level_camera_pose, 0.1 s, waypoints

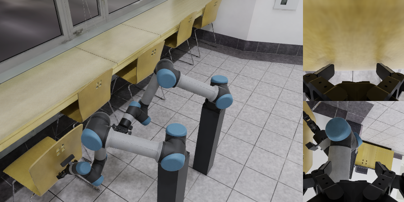R -233 1267 1184, -42 37 -83, 91 21 -36, 85. L -581 1443 1092, -65 62 44, 55 -1 83, 85. Camera 1249, 0 62 78, 100 0 0
R442817546458537417591521464085 L355861523435562544555499583085

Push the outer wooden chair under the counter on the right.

R442817546458537417591522464085 L347860527437565542556500583085
